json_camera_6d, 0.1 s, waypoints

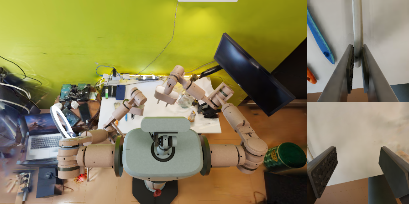R 65 11 1279, -12 40 91, 92 38 -5, 55. L -154 113 1364, -11 55 83, 96 27 -5, 9. Camera 1291, 2 -47 -88
{"right": {"position": [0.065, 0.011, 1.279], "rotation": [0.366, -0.830, 0.420, 0.922, 0.384, -0.045], "gripper": 0.055}, "left": {"position": [-0.154, 0.113, 1.364], "rotation": [0.249, -0.792, 0.558, 0.962, 0.269, -0.048], "gripper": 0.009}}

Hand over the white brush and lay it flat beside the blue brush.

{"right": {"position": [0.090, 0.005, 1.280], "rotation": [-0.089, -0.923, 0.374, 0.983, -0.020, 0.184], "gripper": 0.056}, "left": {"position": [-0.143, 0.121, 1.370], "rotation": [0.050, -0.818, 0.573, 0.996, 0.084, 0.033], "gripper": 0.000}}
